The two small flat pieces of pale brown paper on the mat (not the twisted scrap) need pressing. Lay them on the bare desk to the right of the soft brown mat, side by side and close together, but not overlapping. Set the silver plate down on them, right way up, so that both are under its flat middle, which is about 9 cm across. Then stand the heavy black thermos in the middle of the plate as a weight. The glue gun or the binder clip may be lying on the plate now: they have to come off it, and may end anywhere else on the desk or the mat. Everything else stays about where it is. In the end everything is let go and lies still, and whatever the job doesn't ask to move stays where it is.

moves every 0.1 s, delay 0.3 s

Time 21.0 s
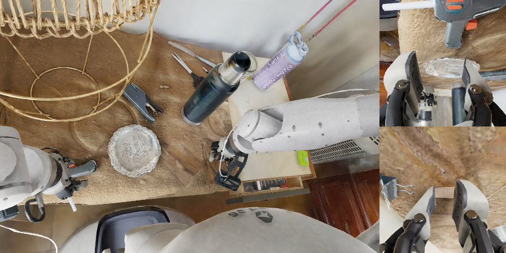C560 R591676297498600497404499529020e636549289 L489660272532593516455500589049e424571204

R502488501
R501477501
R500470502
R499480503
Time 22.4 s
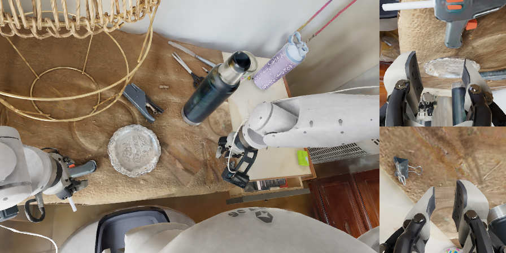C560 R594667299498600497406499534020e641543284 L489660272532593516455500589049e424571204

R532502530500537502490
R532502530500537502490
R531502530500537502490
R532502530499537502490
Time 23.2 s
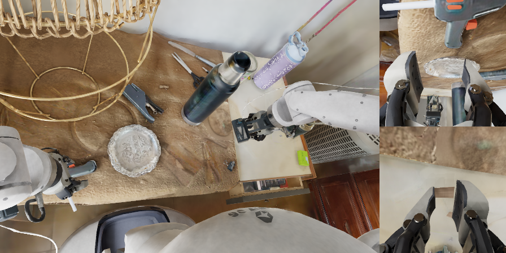C560 R618668322489599500486498599020e656549278 L489660272532593516455500589049e424571204

R514522512500510500490
R504520504500504500490
R502514501
R500507501500500500517
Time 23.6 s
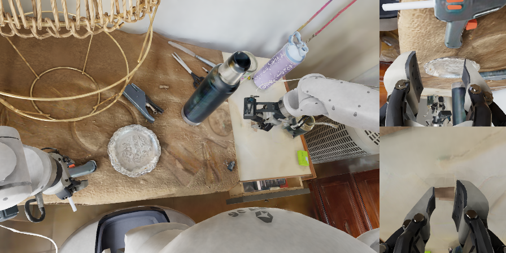C560 R627671330488599502515499599020e658553278 L489660272532593516455500589049e424571204

R500503501500500500517
R499500502500500500512
hold
hold
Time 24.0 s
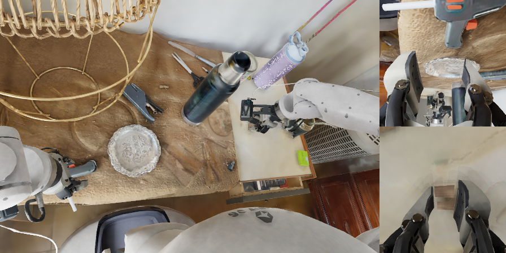C560 R628676331488599502517500599029e657557280 L489660272532593516455500589049e424571204

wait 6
R500489499501501502500
R500478498502501503500
R480476485503511512495
R458479472504520520495
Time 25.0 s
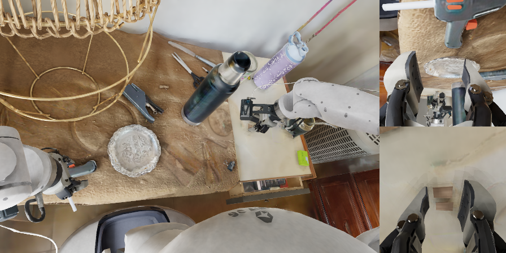C560 R628675331487599503517500599036e659556278 L489660272532593516455500589049e424571204

R446486461500527523491
R440490459496532525493e536530461
R440493459491534525492e530538466
R438493461488535526495
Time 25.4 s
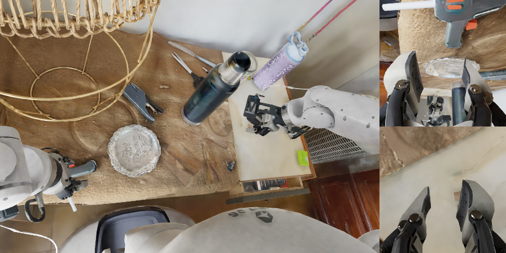C560 R614667323466593513544503590029e669557267 L489660272532593516455500589049e424571204

R439494463485533525500
R440496462482532525500
R440498463480530524500e496524508
R439501461479528524500e490526518
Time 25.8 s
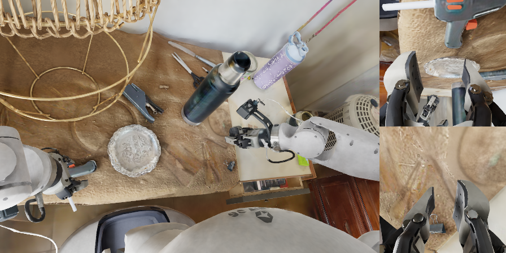C560 R590663308444579523576538553022e678569258 L489660272532593516455500589049e424571204

R439505463480523521500
R439508464480519519500
R448510473484513514500
R457511477489508510500e474533521
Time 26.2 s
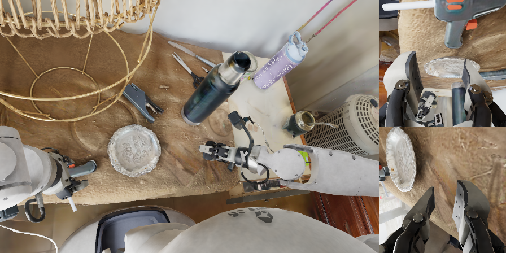C560 R565663296430565531569573503022e674578264 L489660272532593516455500589049e424571204

R472508488494505506500e483526510
R482506491495503504500
R492503498498502502500
R498501499
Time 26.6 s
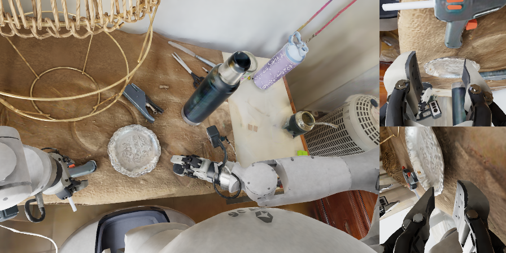C560 R548666288425558531555581480022e664588275 L489660272532593516455500589049e424571204

hold
hold
hold
R493506505
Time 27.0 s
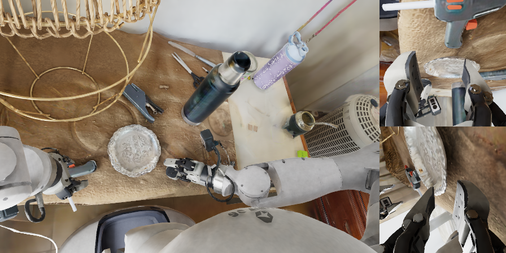C560 R546667287424558531553582478022e660592277 L489660272532593516455500589049e424571204

R485512508
R484513507
R487511506
R491508505
R493505503
R496503501
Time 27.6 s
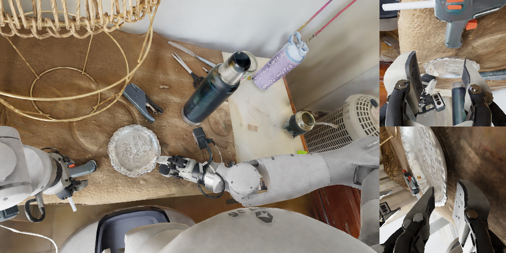C560 R541671290424557531553582478022e656594279 L489660272532593516455500589049e424571204

R498502501
R499501501500500500479
R499500500500500500479
R500500499500500500491
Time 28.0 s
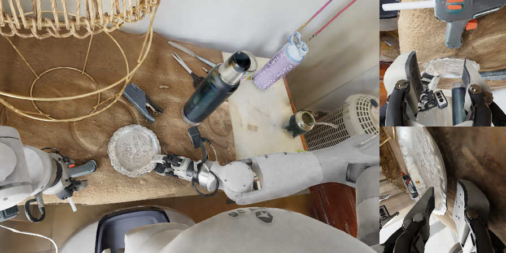C560 R538673291424557531553582478022e653596281 L489660272532593516455500589049e424571204

hold
hold
hold
R500497500
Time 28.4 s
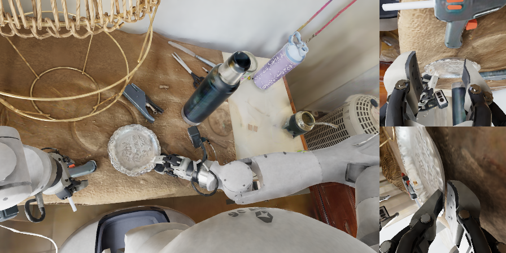C560 R538673291425557532553582478002e653596281 L489660272532593516455500589049e424571204

R500495500
R500488501
R500483501
R499480502
R499482502e508497495
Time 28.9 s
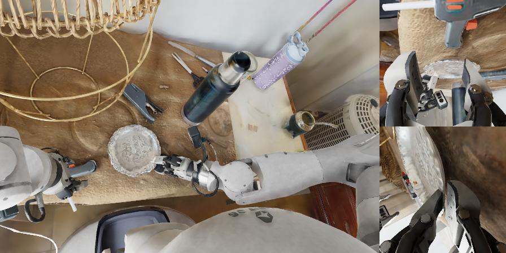C560 R538672290425558531553582478002e653595281 L489660272532593516455500589049e424571204

R499488502e506500496
R499495500
hold
hold
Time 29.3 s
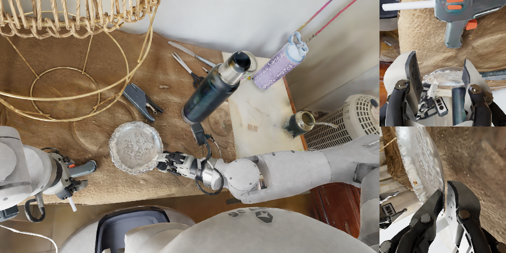C560 R538666291425558532553582478002e656593280 L489660272532593516455500589049e424571204

hold
R508498499
R515498498
R529498497
R539496496
R547496497
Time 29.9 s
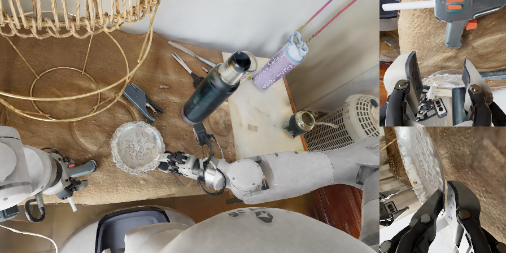C560 R541665290425558532553582478002e660592276 L489660272532593516455500589049e424571204

R550495496
R552496498e538487440
R552496501e532489435
R553496505
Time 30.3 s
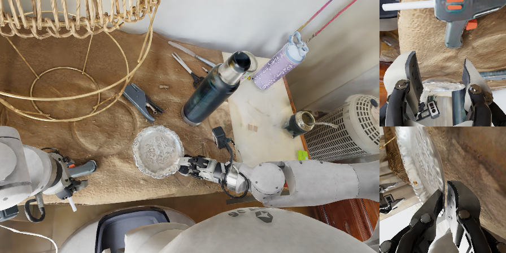C560 R556664289424557531553582479002e672587265 L489660272532593516455500589049e424571204

R552495507
R552494512501506499499
R553495515501510499499
R552495516501513500499
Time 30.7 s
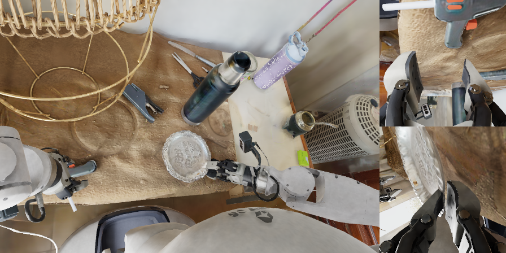C560 R580662288424558530553582478002e684581237 L489660272532593516455500589049e424571204

R552495518501516500499
R550496518500519500499e498486471
R549497519500520500499e497486478
R548503519500520499499
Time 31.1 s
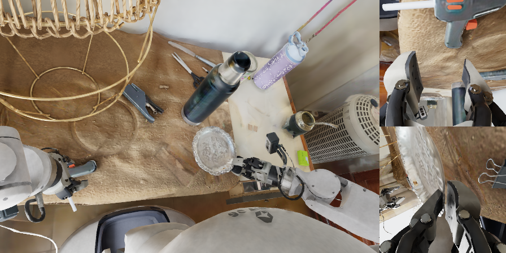C560 R601660294431558543549582470002e686577219 L489660272532593516455500589049e424571204

R546505523500521499499
R543509527500520500499
R541511530501519500499
R538513531500514500499
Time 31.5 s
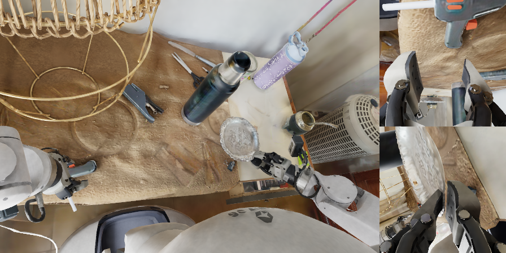C560 R618659301444558560540582458002e685574211 L489660272532593516455500589049e424571204

R536514531500510500499e503503525
R525518523501506499499e503503528
R514524511
R505521502
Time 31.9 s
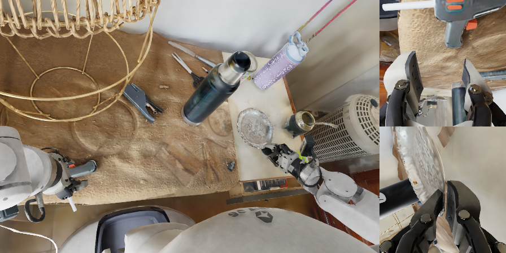C560 R635664313460558571528582449002e686576214 L489660272532593516455500589049e424571204

R503515500
R501507500500500500521
R501503500500500500521
R501502500499500500515
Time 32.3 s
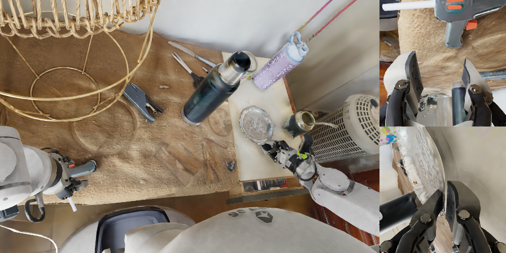C560 R639671318463557573527582449002e686578223 L489660272532593516455500589049e424571204

R501502499
hold
hold
hold
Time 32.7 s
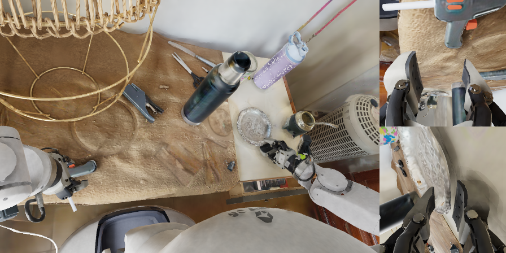C560 R639672318463558573527582449022e686578223 L489660272532593516455500589049e424571204

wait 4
R504494493
R508488485
R502472479504496496512
R493460475508492493512
R473453487516486487531
R457454498522480482525
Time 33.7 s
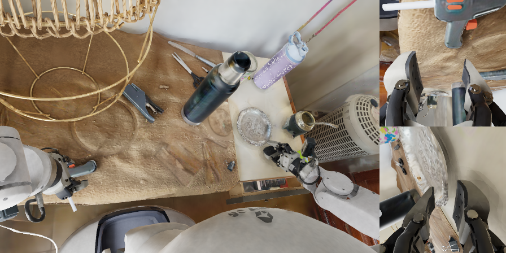C560 R642669314463558572529581450024e686576218 L489660272532593516455500589049e424571204

R450456503525478481532e500491503
R455460503527480481520e502493508
R454466503528481481525
R454469505530482481516
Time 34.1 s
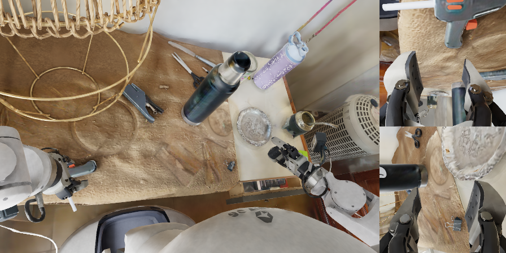C560 R630651309457548577557580482060e684571207 L489660272532593516455500589049e424571204

R452473507530485481519
R451475509531487481512
R447476510530488483514
R447479512529490484508
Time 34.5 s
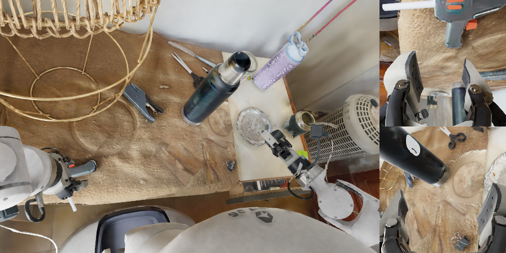C560 R612637312448528581578555531091e685572214 L489660272532593516455500589049e424571204

R454482510522493488509
R463486509516496492506
R475490506511498496505
R483493503506498498500
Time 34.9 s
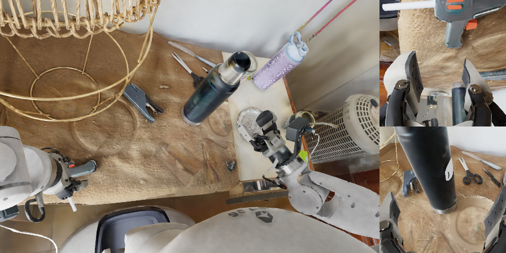C560 R590627317440506580580510559109e686579233 L489660272532593516455500589049e424571204

R492497501
R497498501
hold
hold
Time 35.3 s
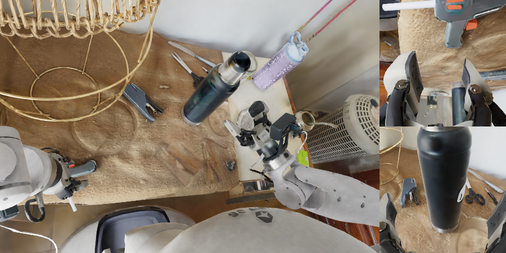C560 R583625319438500579579500562113e684583242 L489660272532593516455500589049e424571204

hold
R493499510
R487499519
R481497524
R479498527
R479498526
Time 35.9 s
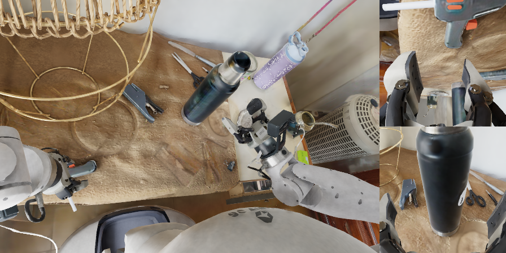C560 R580625323438501579579500562113e682584247 L489660272532593516455500589049e424571204

R481498525
R484499520
R487499516
R492499511
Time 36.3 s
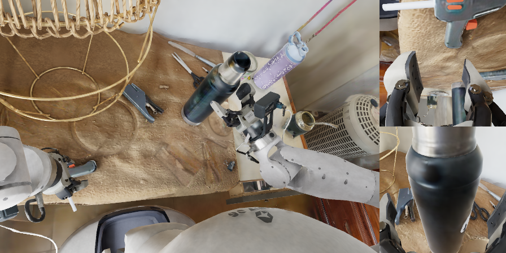C560 R571625333438501579579500562113e677587258 L489660272532593516455500589049e424571204

R495499507
R498499504500500500460e499505500
R499500501500500500460e500505498
R500501500500500500460
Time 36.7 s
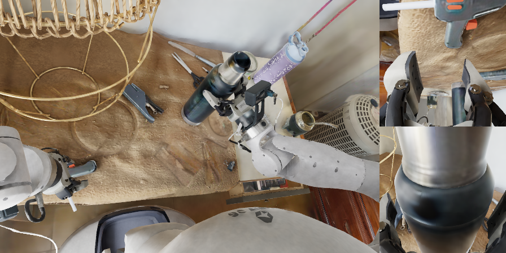C560 R568624338438500579579500562113e673589263 L489660272532593516455500589049e424571204

R501501499500500500460
R501501499500500500460
R501501499500500500460
R501498500
